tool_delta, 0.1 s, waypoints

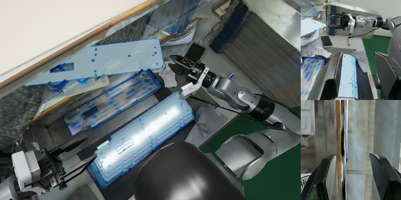R 69 448 282, -86 -1 52, 1 -100 -1, 41. L -134 370 18, 83 12 54, 55 -13 -82, 40. Camera 718, 0 94 33, 100 0 0

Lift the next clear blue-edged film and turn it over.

R499500494499500501501 L500501499500500501499
